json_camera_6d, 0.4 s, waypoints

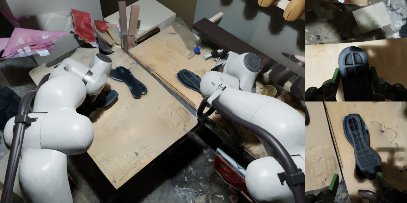R 261 -80 1202, -19 14 97, 88 -41 23, 72. L -343 55 1283, -44 68 59, -61 -71 36, 56. Camera 1206, 0 -49 -87
{"right": {"position": [0.261, -0.080, 1.202], "rotation": [-0.435, -0.900, 0.041, 0.880, -0.415, 0.231], "gripper": 0.072}, "left": {"position": [-0.343, 0.055, 1.283], "rotation": [-0.661, 0.203, -0.722, -0.611, -0.705, 0.361], "gripper": 0.056}}

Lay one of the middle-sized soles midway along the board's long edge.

{"right": {"position": [0.236, -0.119, 1.251], "rotation": [-0.501, -0.865, 0.022, 0.831, -0.474, 0.290], "gripper": 0.072}, "left": {"position": [-0.346, 0.074, 1.308], "rotation": [-0.635, 0.235, -0.736, -0.633, -0.704, 0.322], "gripper": 0.017}}
